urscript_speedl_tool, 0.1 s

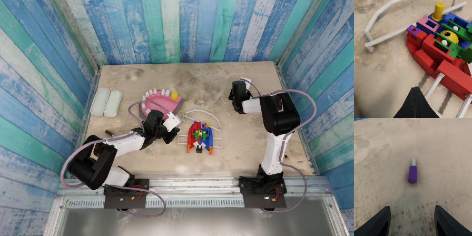R 339 887 684, 31 54 78, 93 -1 -36, 44. L -15 860 430, 67 63 38, 53 -6 -84, 0. Camera 924, -2 86 50, 100 2 0

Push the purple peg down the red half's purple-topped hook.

speedl(in_tool([0.000, 0.000, 0.000, 0.01, -0.01, 0.02]), a=5) # right
rq_move(128) # right
speedl(in_tool([-0.018, -0.001, -0.006, 0.04, -0.01, 0.00]), a=5) # left
rq_move(255) # left
